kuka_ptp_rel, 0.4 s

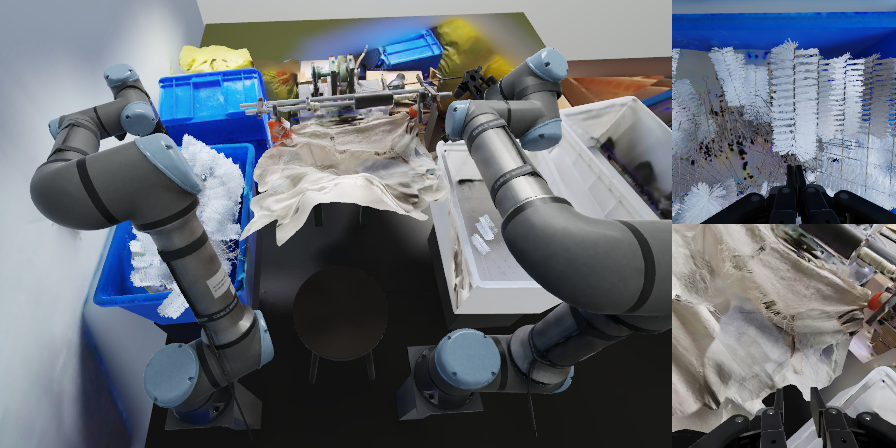R joints -94 -93 -102 -57 113 -52, 569 -370 288, 32 37 -87, 78 -62 2, 27. L joints -65 -119 -80 -70 90 -65, 669 473 132, 0 0 -100, 100 0 0, 3. Camera -174 -28 994, 55 -2 -83, -5 -100 -1

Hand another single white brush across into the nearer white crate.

R: PTP_REL {A1 10.04, A2 5.91, A3 2.14, A4 -5.39, A5 0.13, A6 4.70}
R: GRIP(26.1)
L: GRIP(0.0)
